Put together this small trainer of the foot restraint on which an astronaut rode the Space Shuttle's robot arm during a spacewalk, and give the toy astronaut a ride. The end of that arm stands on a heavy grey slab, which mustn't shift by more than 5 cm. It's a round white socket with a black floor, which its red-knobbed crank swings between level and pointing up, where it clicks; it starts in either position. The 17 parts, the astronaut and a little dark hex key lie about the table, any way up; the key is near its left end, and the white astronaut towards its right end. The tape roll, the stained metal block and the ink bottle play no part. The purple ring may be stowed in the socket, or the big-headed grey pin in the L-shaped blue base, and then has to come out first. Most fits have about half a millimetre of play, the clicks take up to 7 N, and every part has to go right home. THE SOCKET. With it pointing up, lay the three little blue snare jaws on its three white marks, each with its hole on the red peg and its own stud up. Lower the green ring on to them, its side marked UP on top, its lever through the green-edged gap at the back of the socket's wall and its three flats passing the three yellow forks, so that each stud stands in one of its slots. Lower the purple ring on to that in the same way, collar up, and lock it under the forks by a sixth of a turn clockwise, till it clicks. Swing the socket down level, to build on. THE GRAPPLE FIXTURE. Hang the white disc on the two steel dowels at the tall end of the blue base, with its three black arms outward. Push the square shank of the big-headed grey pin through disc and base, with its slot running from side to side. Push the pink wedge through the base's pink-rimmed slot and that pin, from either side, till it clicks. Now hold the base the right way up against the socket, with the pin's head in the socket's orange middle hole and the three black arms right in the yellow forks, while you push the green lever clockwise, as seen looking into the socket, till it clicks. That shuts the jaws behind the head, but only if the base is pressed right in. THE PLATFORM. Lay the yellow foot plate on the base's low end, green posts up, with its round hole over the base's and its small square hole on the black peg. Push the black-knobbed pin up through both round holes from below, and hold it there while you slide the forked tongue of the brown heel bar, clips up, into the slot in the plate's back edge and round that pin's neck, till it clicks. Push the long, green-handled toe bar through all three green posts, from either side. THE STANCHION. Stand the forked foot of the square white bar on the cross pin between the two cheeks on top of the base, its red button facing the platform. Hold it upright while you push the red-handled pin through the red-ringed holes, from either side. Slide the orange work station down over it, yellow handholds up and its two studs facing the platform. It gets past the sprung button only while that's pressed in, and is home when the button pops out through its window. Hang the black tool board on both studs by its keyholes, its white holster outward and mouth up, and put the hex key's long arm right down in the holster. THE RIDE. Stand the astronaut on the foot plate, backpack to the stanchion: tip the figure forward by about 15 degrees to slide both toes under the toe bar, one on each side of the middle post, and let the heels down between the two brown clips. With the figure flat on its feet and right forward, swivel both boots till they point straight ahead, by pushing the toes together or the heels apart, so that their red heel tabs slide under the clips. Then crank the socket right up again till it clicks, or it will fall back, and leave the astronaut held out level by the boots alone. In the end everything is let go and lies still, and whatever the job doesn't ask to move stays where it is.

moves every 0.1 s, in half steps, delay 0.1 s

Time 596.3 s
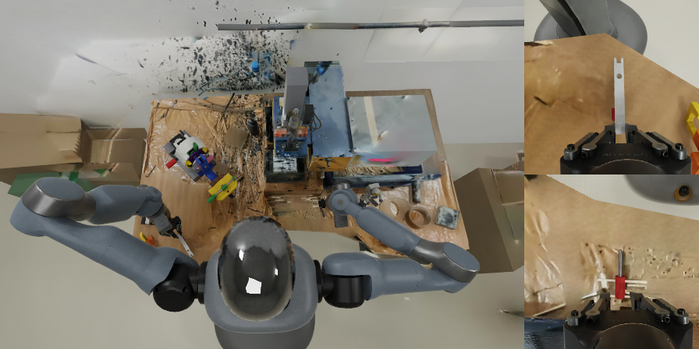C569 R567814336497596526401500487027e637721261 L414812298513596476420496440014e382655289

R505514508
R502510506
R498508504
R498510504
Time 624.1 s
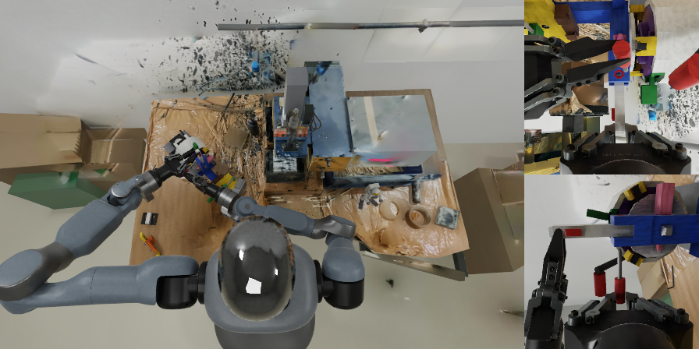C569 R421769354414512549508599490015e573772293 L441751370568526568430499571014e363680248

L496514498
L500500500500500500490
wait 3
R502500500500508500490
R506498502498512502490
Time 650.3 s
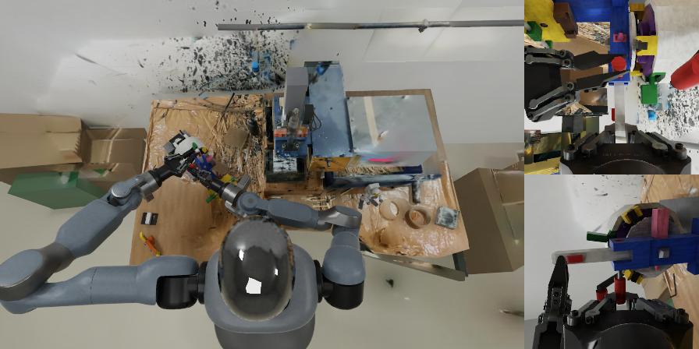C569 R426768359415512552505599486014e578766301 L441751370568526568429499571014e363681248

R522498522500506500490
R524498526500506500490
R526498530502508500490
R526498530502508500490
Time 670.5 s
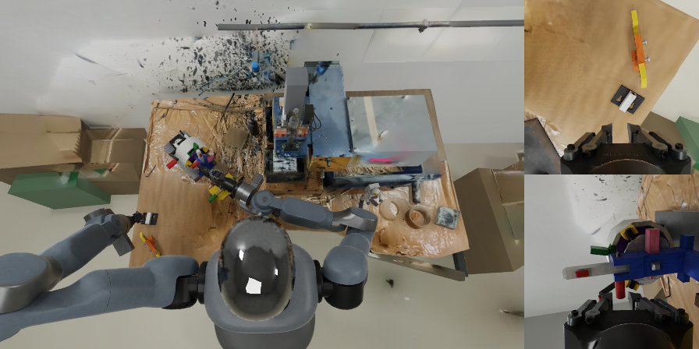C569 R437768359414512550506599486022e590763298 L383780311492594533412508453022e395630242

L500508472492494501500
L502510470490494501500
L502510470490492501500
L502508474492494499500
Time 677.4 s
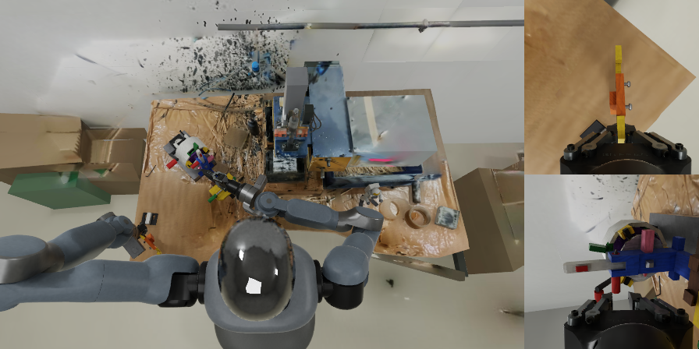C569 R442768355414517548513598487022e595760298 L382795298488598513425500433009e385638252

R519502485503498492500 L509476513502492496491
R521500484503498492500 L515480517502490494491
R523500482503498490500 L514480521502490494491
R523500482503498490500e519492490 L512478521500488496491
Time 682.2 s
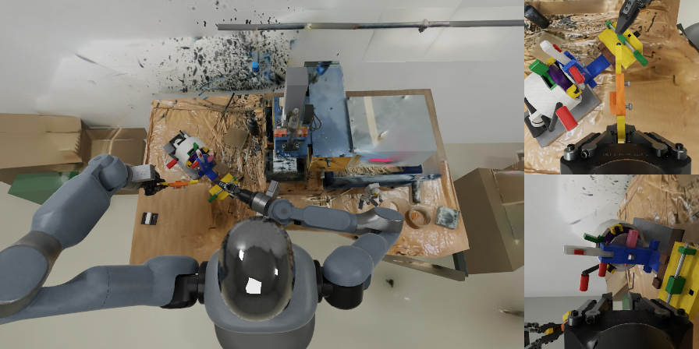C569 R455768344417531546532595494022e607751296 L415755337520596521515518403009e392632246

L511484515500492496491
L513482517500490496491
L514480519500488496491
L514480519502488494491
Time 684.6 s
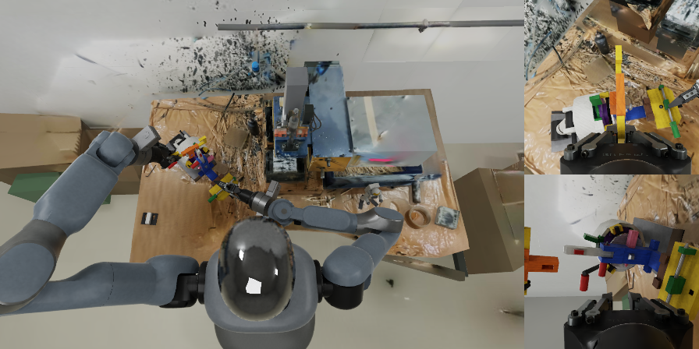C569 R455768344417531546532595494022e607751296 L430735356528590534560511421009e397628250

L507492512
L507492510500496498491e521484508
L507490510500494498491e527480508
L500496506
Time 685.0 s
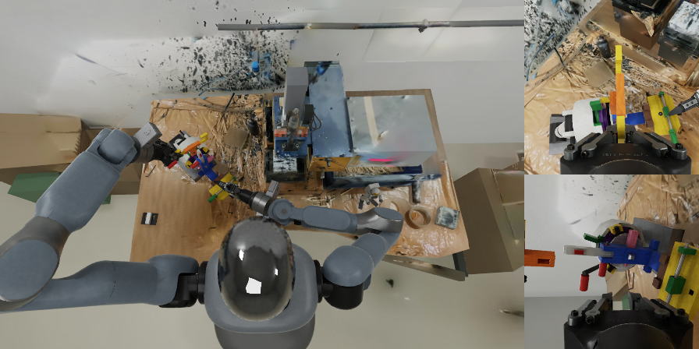C569 R455768344417531546532595494022e607751296 L432733358529589535563510423009e399627251

L500502506500496498491
L503504508
L505504508500496498491e513492509
L507502508502494498491e517490509
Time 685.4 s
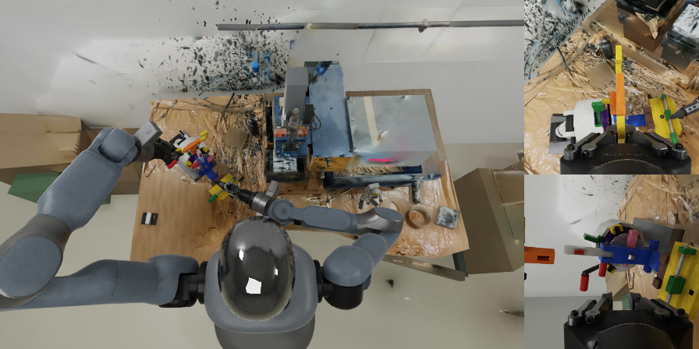C569 R455768344417531546532595494022e607751296 L433733359529589535564509424009e400626252

L502506506500494498491
L504508504
L505506508500496498491
L507502510502494498491
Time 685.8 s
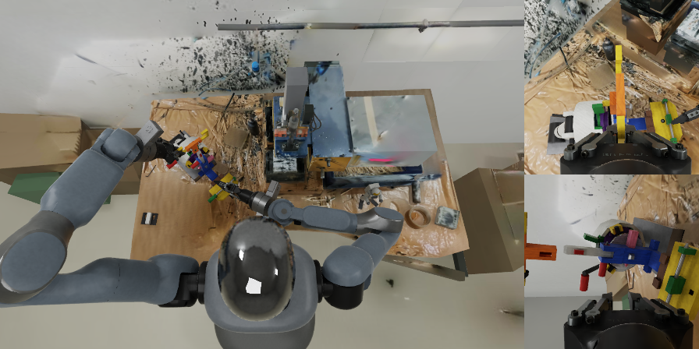C569 R455768344417531546532595494022e607751296 L433734361529588537568508427009e402624253

L507504508e511494509
L508506505500496498491e513492511
L504506504
L502504500
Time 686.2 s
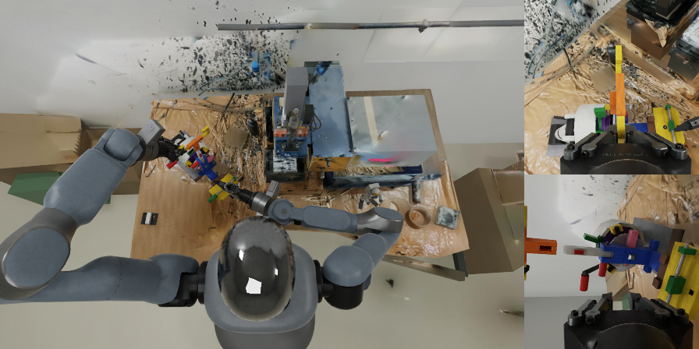C569 R455768344417531546532595494022e607751296 L435735362529588538570508429009e403624255

hold
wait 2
L502504498498500498491
L504506496498500496491
L504506496
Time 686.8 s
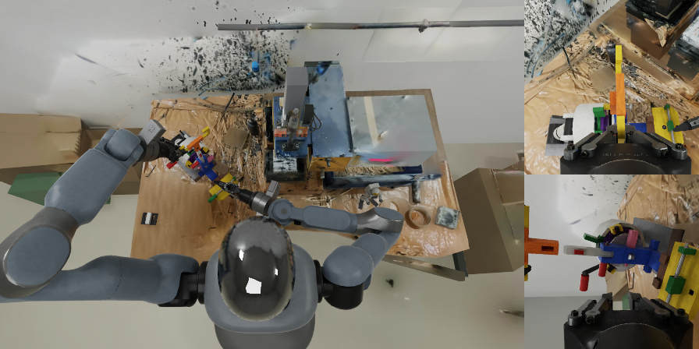C569 R455768344417531546532595494022e607751296 L435735362530588538570507429009e403624255

L504506496500500496491
L504508494
L502506496498500496491
hold
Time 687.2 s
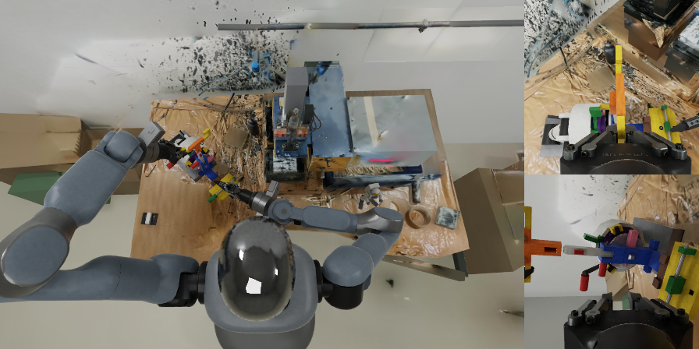C569 R455768344417531546532595494022e607751296 L436737360532587537570504429009e402624255

hold
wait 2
L500504500
L500506498
L498508498
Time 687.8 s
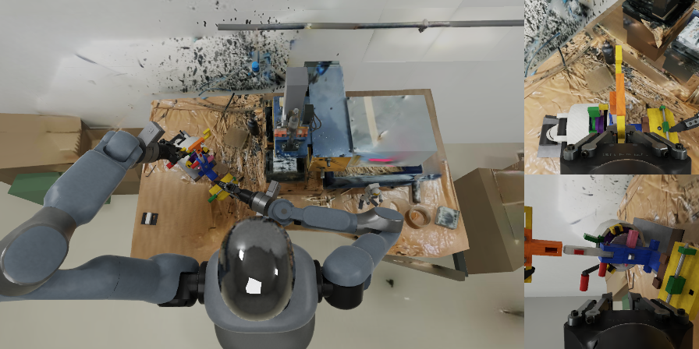C569 R455768344417531546532595494022e607751296 L436737361533587537570504429009e401625256

L500508500
L500510500
L500510500
L500510498
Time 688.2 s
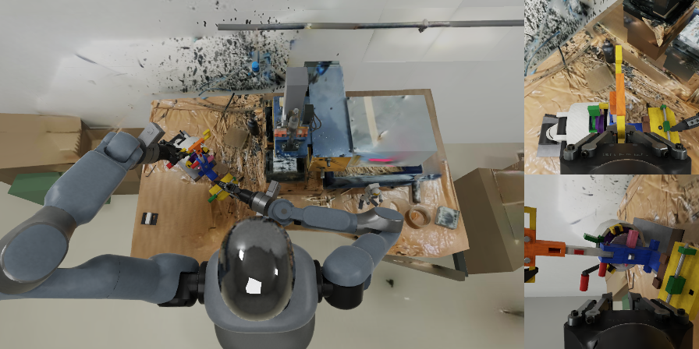C569 R455768344417531546532595494022e607751296 L436739361533587537570504429009e401625256

L500510498
L500510498
L500508500
L500506500
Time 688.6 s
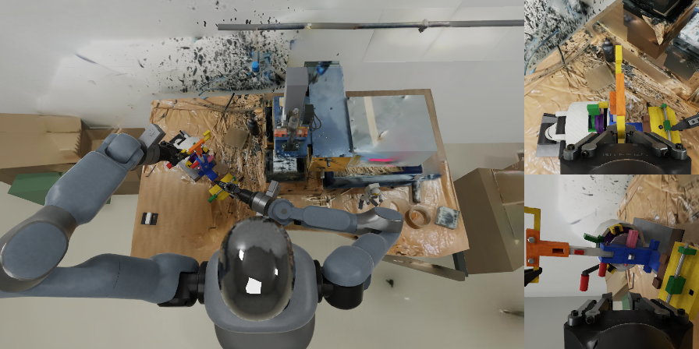C569 R455768344417531546532595494022e607751296 L435740360533587537570504429009e400625257

L502506500
L502506500
L502504498
hold
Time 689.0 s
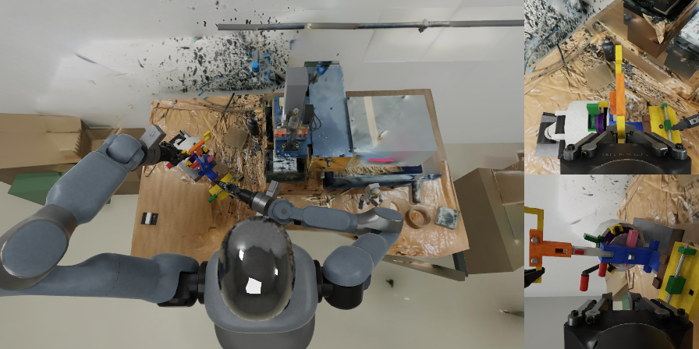C569 R455768344417531546532595494022e607751296 L435741360532587537570504429009e400626258

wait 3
L500500500502500500514
L500500500502500500511
L500500500500500500509
hold
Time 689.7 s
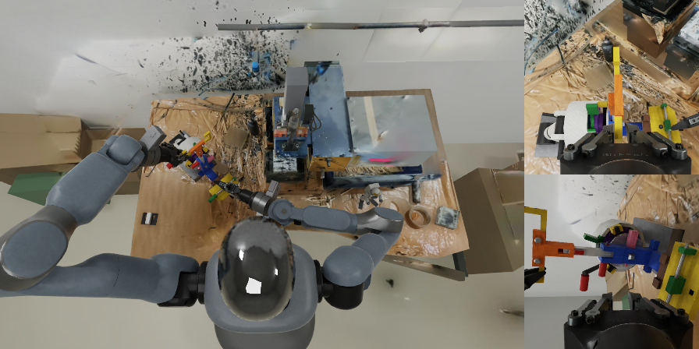C569 R455768344417531546532595494022e607751296 L436741360533587537570504429019e400626257

hold
hold
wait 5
R496474526501506510478 L489470487
R492446553502512520478 L478438474500500502500
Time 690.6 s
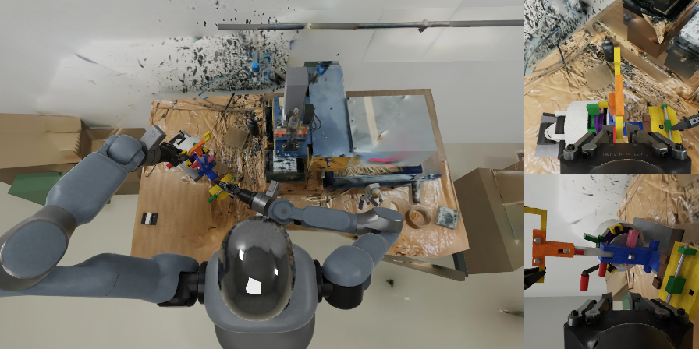C569 R455766345416529547529595493013e607752296 L435740359533587536570503428019e400625256

R494454549501512518487 L481450487
R498476530499508512500 L492482499
R500484522499506508500
R500482522499506508500
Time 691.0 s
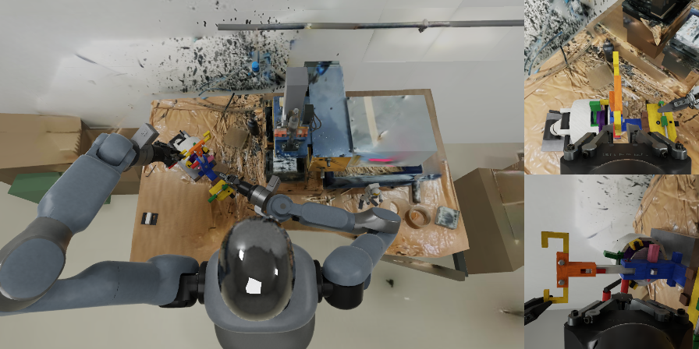C569 R454759353417521552520598492000e605754296 L433734357532587537570505429019e402624250

R498482520499506508500e489516491
R499486518498506506500e489518491
R499488516498504506500
R501494510 Le510494503
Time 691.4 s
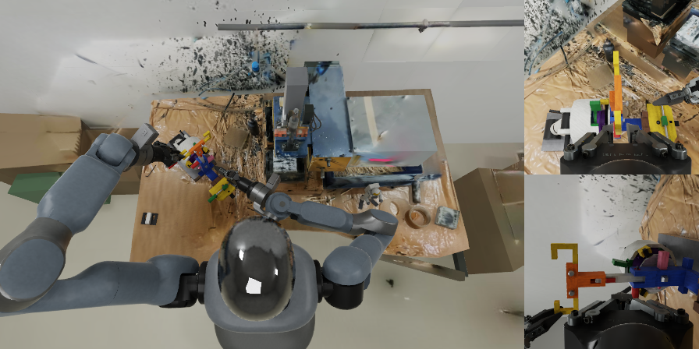C569 R454755357418517555514599491000e603756295 L433734357532587537570505429019e402624250

R495500508 Le510494503
R489502509
R487500511
R489500511
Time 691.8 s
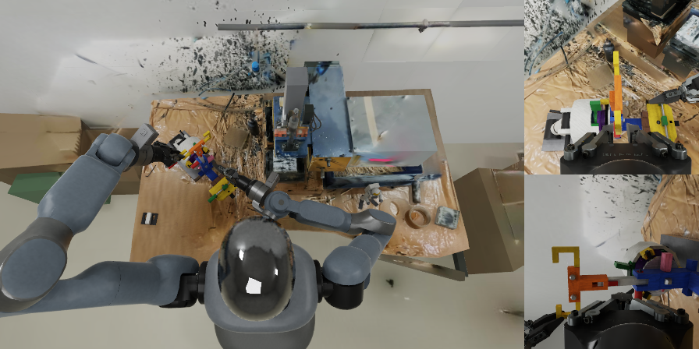C569 R453755358418516555514599491000e601757296 L433733357532587537570505429019e403624250

R491500511500502502500
R491500511
R493500509
R492500507
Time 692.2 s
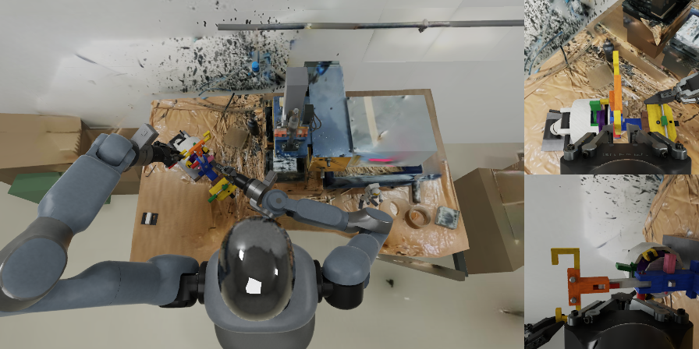C569 R451755360419516556513599491000e599758297 L433734357532587537570505429019e403623250

R493500509
R493500509
R493500509
R490498507
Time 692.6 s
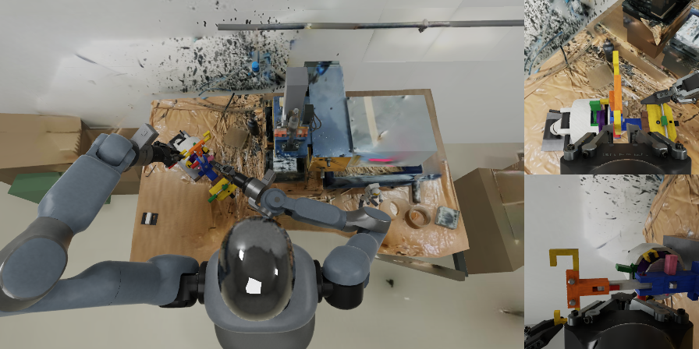C569 R450755361419516556513599491000e598758298 L433734357532587537570505429019e403623250

R491500509
R493500509
R493500509
R492498507500502502500e488510497
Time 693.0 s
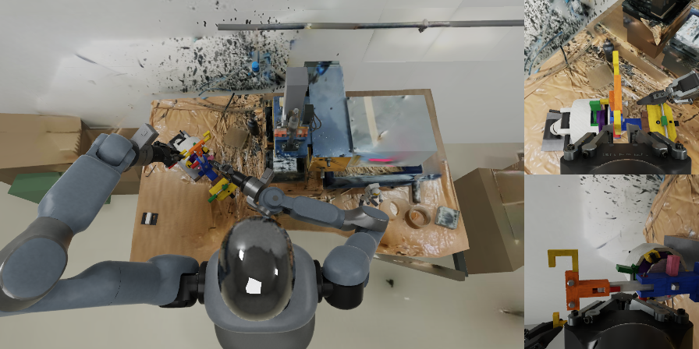C569 R449755362419516556513599491000e597758298 L433734357532587537570505429019e403623250

R494498504e492510495
hold
hold
hold
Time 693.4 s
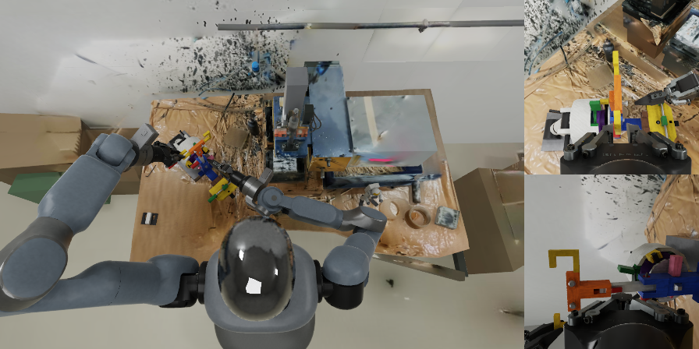C569 R448755363419515557512599491000e595760298 L433734357532587537570505429019e403623250

hold
R488504507
R479506510502500502500
R477506510504500502500
R484506505
R487504507
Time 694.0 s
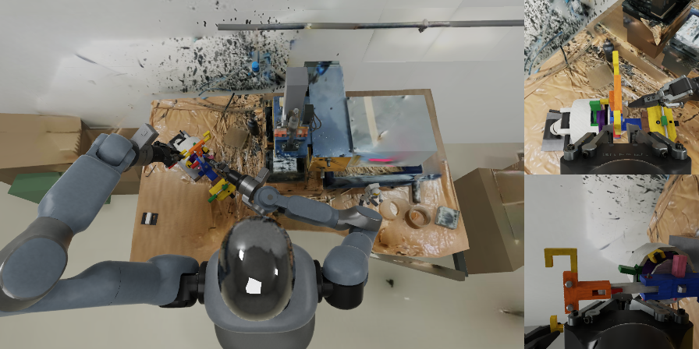C569 R444756365419513557511599492000e592761299 L433734357532587537570505429019e403623250

R489500509
R491500509
R492498505
R492498505
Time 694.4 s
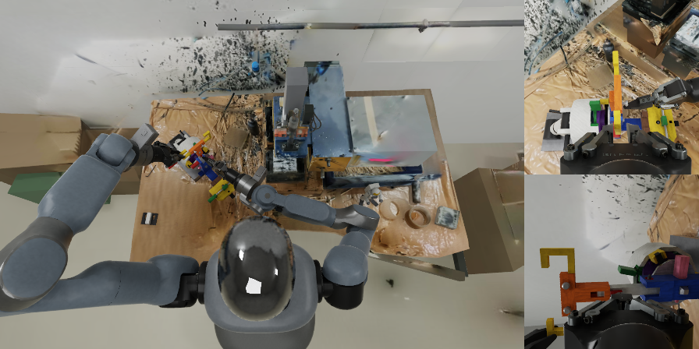C569 R442756366419513557511599492000e590761300 L433734357532587537570505429019e403623250

R492498507
R492500507
R492498507
R496498504
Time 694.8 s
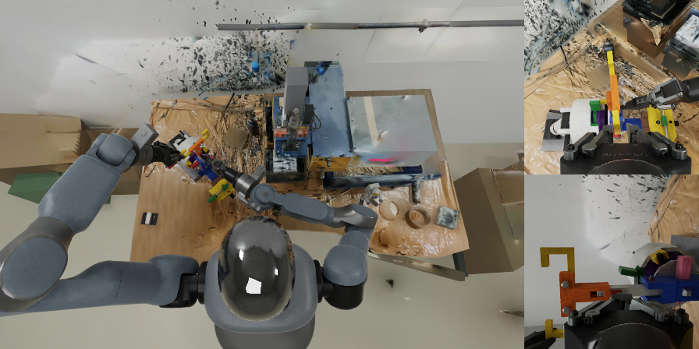C569 R441756367419513557511599492000e589761301 L433734357532587537570505429019e403623250

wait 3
R498498502
R496498502
R498498502
hold
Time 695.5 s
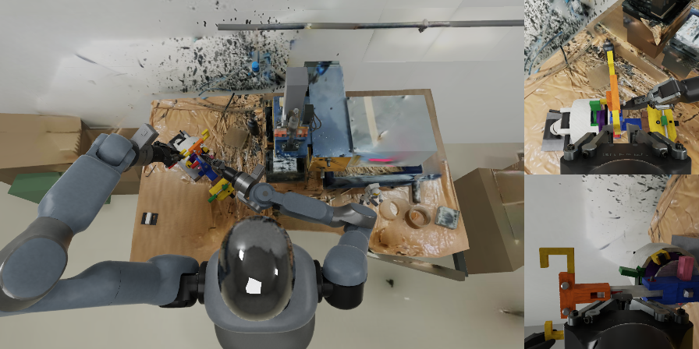C569 R441756368419513557511599492000e588761302 L433734357532587537570505429019e403623250

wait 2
R507498491
R517500483
R522500478
R521502480
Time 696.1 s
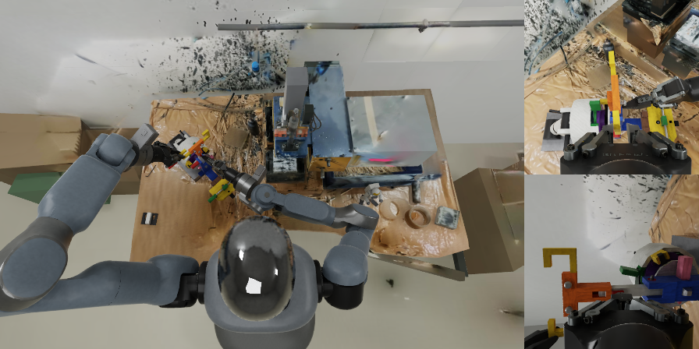C569 R443756366419513557511599493000e590761300 L433734357532587537570505429019e403623250

R517500483
R509502489
R507502489
R509502491
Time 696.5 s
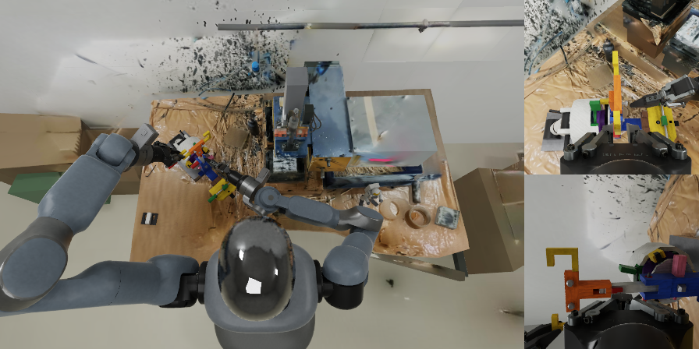C569 R445755364419513557511599493000e593760299 L433734357532587537570505429019e403623250

R511502489
R511502489
R509500489
R509500491
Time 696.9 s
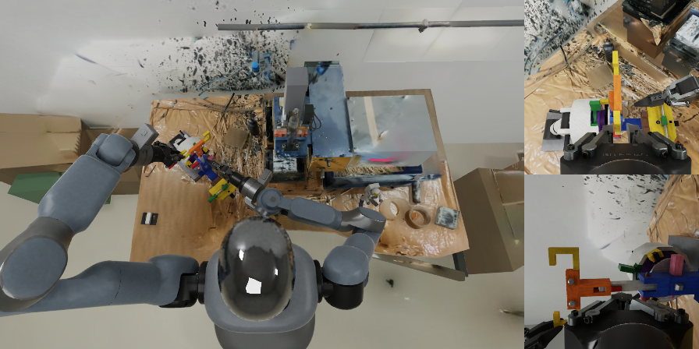C569 R447755362419513557511599493000e595760298 L433734357532587537570505429019e403623250

R506502494e505506488
R504504496e501506488
R500504496
hold
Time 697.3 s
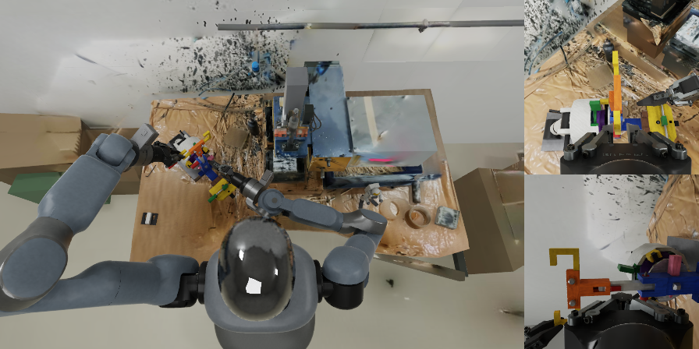C569 R448755362419513557511599493000e595761296 L433734357532587537570505429019e403623250

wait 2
R488502505
R481502510
R481504514502498500500
R485506513
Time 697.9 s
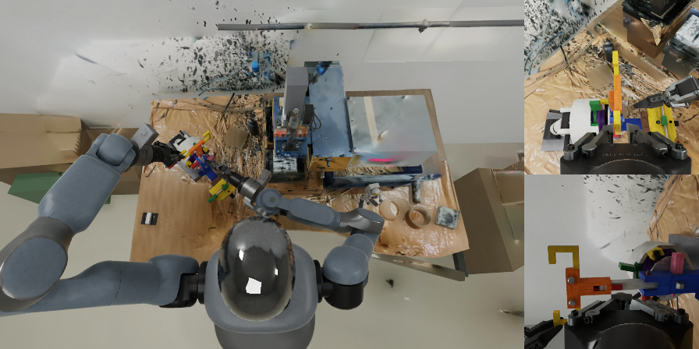C569 R446755362419513557511599493000e593761297 L433734357532587537570505429019e403623250

R487506513
R490504507
R494502504
R492502507
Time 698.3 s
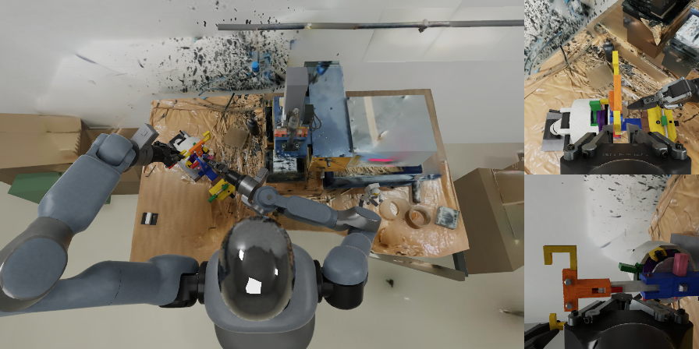C569 R443756364418513556511599493000e591762299 L433734357532587537570505429019e403623250

R491502509
R491502509
R494502506
R498502504
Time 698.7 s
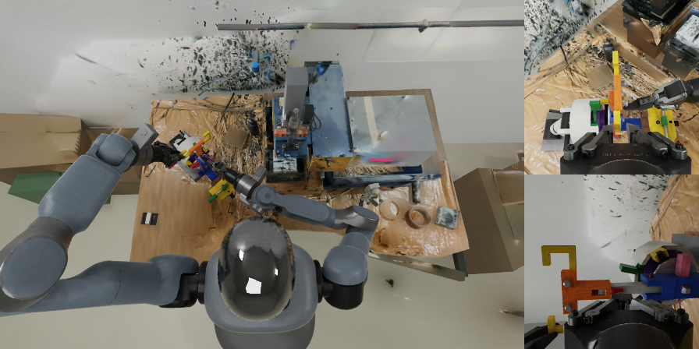C569 R442756366418513556511599493000e590762300 L433734357532587537570505429019e403623250

hold
hold
hold
R498500506
R495498508
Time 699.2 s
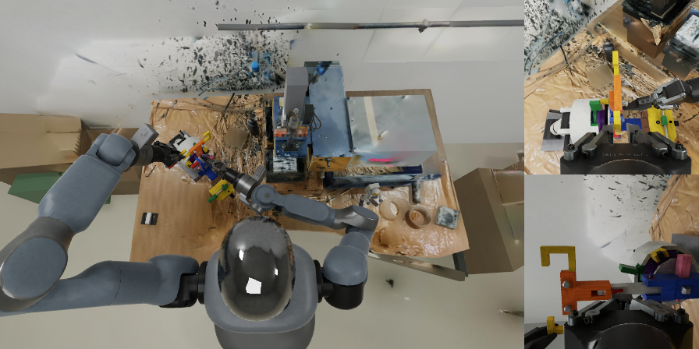C569 R442756366418513556511599493000e589762300 L433734357532587537570505429019e403623250

R495498508
R496498506
R496500506
R496500506
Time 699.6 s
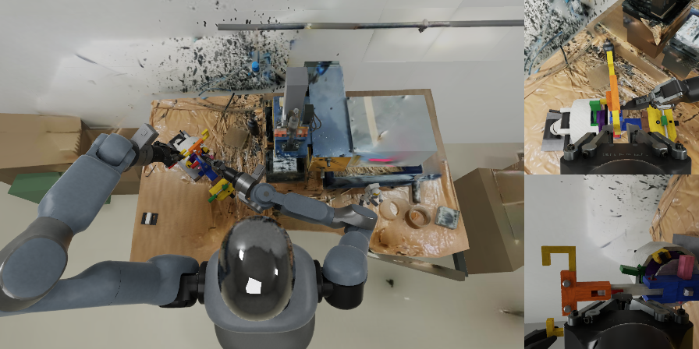C569 R441756367418513556511599493000e588762301 L433734357532587537570505429019e403623250

R496500506
R496500506
R496500506
R500500500
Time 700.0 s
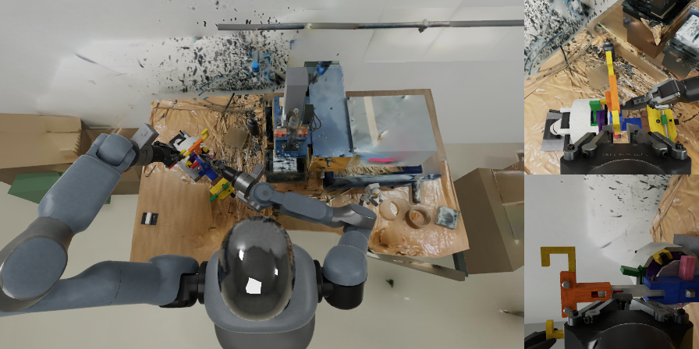C569 R440756368418513556511599493000e588762301 L433734357532587537570505429019e403623250

hold
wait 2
L496486496
L489474491
L485464491
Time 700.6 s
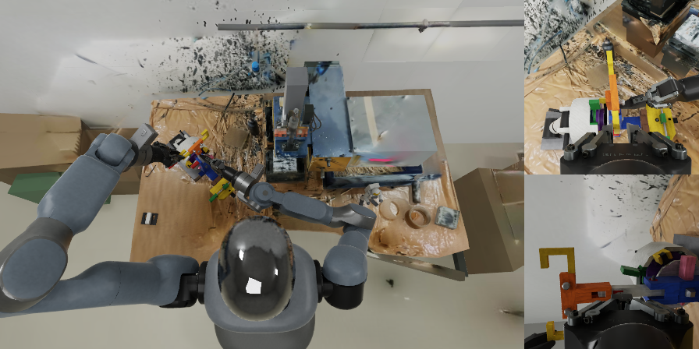C569 R440756368418513556511599493000e587762301 L432732356532587536570504429020e404623248

L483464491
L488476497
L492490503
L494498502
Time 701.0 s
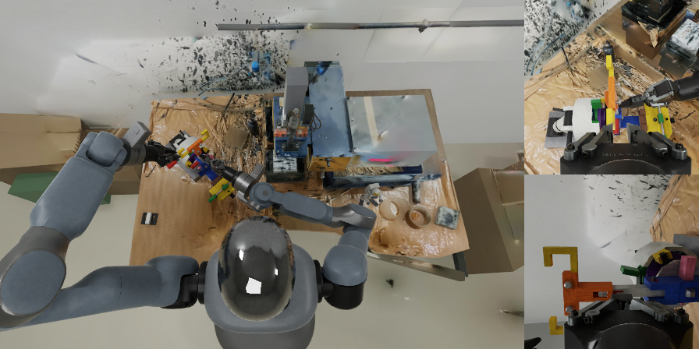C569 R440756368418513556511599493000e587762301 L430727355532587537570504429020e405623245

L496498502
L496498502
L496498502
L496498502
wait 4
R500500502
R498500502
hold
R496500504
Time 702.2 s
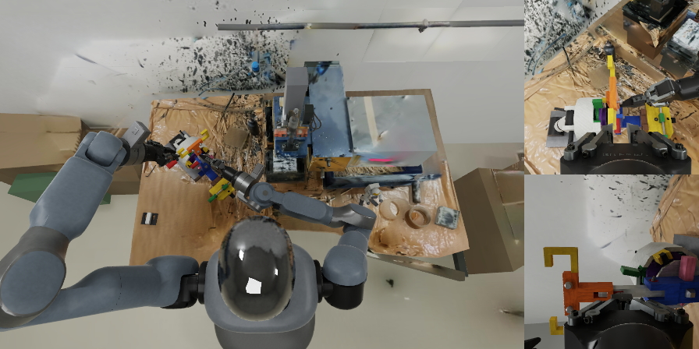C569 R440756368418513556511599493000e587762301 L430727355532587537570505429020e405623245

R496498504
R496498504
R496498504
R496498504
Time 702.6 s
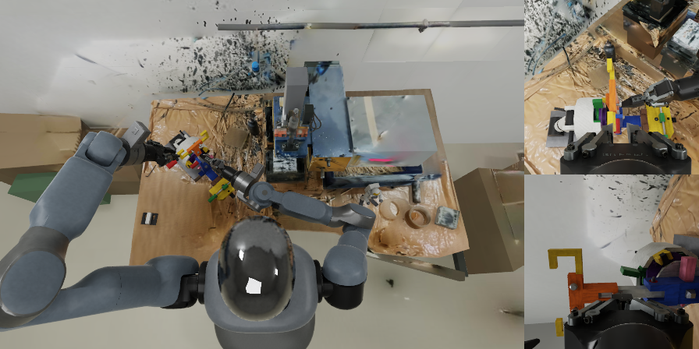C569 R440756368418513556511599493000e587762301 L430727355532587537570505429020e405623245

R500500500
hold
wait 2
R509498491 L504502506498502504480
R519498485 L507502512497504508480
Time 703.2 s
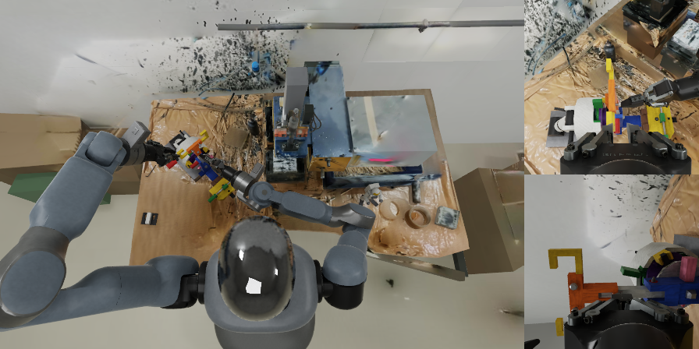C569 R440756368418513556511599493000e587762301 L430727355531588537570505429016e405622245

R523498480 L511504513497506510488
R522498478 L509504513497506510500
R522498478 L509504513497506510500e535482533
R522496478 L511504513495506508500e539480533
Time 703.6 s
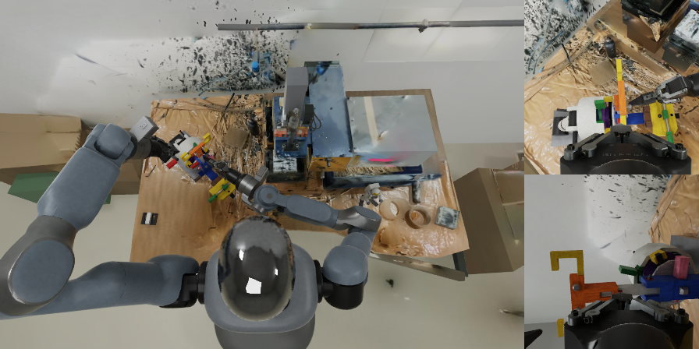C569 R444756365418513556511599493000e592761299 L431727358526590534567509426000e409620250

R521496480 L513504511495504508500
R511498487 L515506515495506510500
R502498494e499506490 L519508517495510510500
R500500498 L521510516495510510500
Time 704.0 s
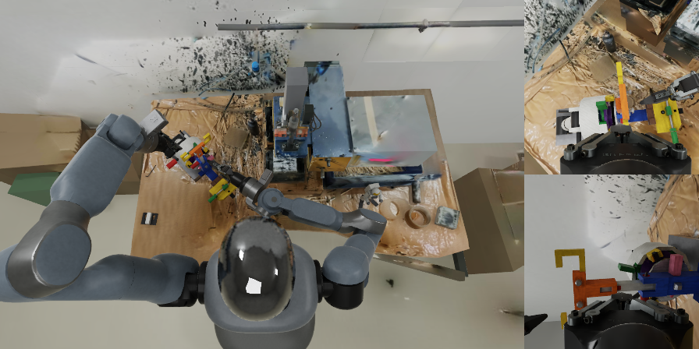C569 R448755362418513556511599494000e595761296 L433728361521593530563511423000e416617256

L519508515495508510500e535490537
L519506515495508508500e533492534
L517506511496506506500
L513510509496504504500
